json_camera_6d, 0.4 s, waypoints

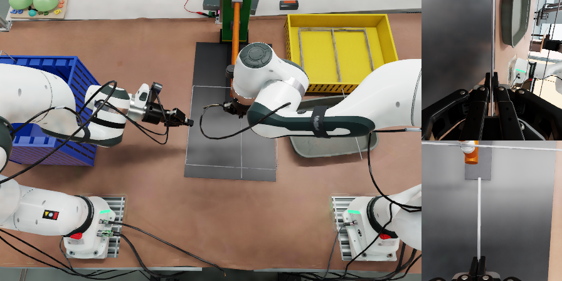R 106 -91 886, 3 26 96, 100 2 -3, 4. L -79 -65 946, 89 22 39, 44 -27 -86, 6. Camera 1041, -3 -33 -94
{"right": {"position": [0.106, -0.091, 0.886], "rotation": [0.028, -0.964, 0.263, 0.999, 0.020, -0.032], "gripper": 0.004}, "left": {"position": [-0.079, -0.065, 0.946], "rotation": [0.088, -0.938, 0.336, 0.442, -0.266, -0.857], "gripper": 0.006}}

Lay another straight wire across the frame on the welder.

{"right": {"position": [0.085, -0.102, 0.939], "rotation": [0.054, -0.966, 0.251, 0.998, 0.042, -0.052], "gripper": 0.000}, "left": {"position": [-0.079, -0.065, 0.946], "rotation": [0.088, -0.938, 0.336, 0.442, -0.265, -0.857], "gripper": 0.000}}
